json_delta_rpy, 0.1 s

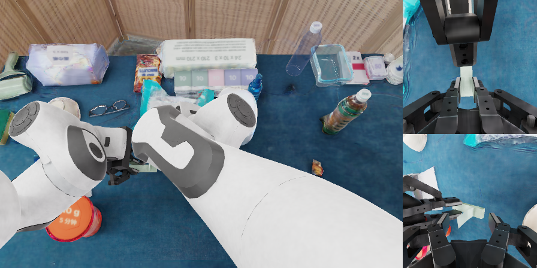R 416 161 127, -11 56 -82, 15 -81 -57, 58. L 404 226 94, 3 -34 -94, -99 -10 0, 16. Camera 233 27 819, 37 3 -93, 11 -99 1

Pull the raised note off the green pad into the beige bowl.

{"right": {"position": {"x": -0.6, "y": 1.7, "z": -2.4}, "grip": 0.68}, "left": {"grip": 0.00}}
